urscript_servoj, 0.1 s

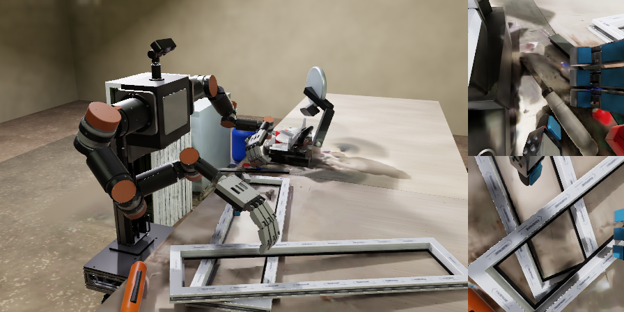R joints 148 -68 42 78 1 -65 -129, 593 -498 168, -29 8 -95, -65 72 25, 141, tips -101 -33 150, -163 -199 128, -134 -218 125, -104 -235 124. L joints -98 -45 -91 71 -114 -104 -45, 376 452 16, 54 14 -83, 34 -94 6, 30, tips -99 67 135, -95 110 132, -68 122 129, -40 135 123. Camera 990 -1678 863, -32 88 -34, 94 34 0
servoj([2.5794, -1.1817, 0.7399, 1.3569, 0.0143, -1.1309, -2.2439]) # right
rq_move(2) # right
set_thumb([-0.101, -0.033, 0.150]) # right
set_index([-0.163, -0.199, 0.128]) # right
set_middle([-0.134, -0.218, 0.125]) # right
set_ring([-0.104, -0.235, 0.124]) # right
servoj([-1.7051, -0.7864, -1.5944, 1.2333, -1.9859, -1.8232, -0.7814]) # left
rq_move(202) # left
set_thumb([-0.099, 0.067, 0.135]) # left
set_index([-0.095, 0.110, 0.132]) # left
set_middle([-0.068, 0.122, 0.129]) # left
set_ring([-0.040, 0.135, 0.123]) # left

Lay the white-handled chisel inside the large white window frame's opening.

rq_move(1) # right
set_thumb([-0.102, -0.034, 0.150]) # right
set_middle([-0.135, -0.219, 0.125]) # right
servoj([-1.7096, -0.7967, -1.5879, 1.2315, -1.9776, -1.8177, -0.7804]) # left
rq_move(209) # left
set_thumb([-0.099, 0.069, 0.134]) # left
set_index([-0.092, 0.104, 0.129]) # left
set_middle([-0.064, 0.117, 0.125]) # left
set_ring([-0.037, 0.129, 0.118]) # left
